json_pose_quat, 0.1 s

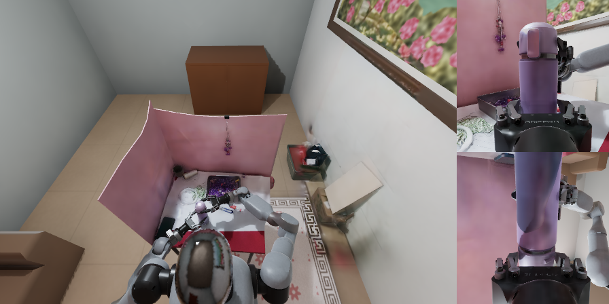R 388 122 204, -41 89 21, -91 -42 0, 64. L 395 113 103, 69 -73 0, -73 -69 0, 70. Camera -83 -60 1251, 66 1 -75, 1 -100 -1
{"right": {"position": [0.388, 0.122, 0.204], "rotation": [0.418, -0.530, 0.339, 0.655], "gripper": 0.064}, "left": {"position": [0.395, 0.113, 0.103], "rotation": [0.279, 0.648, -0.281, 0.650], "gripper": 0.070}}

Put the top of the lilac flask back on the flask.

{"right": {"position": [0.389, 0.122, 0.199], "rotation": [0.418, -0.531, 0.340, 0.654], "gripper": 0.024}, "left": {"rotation": [0.279, 0.648, -0.280, 0.651], "gripper": 0.029}}
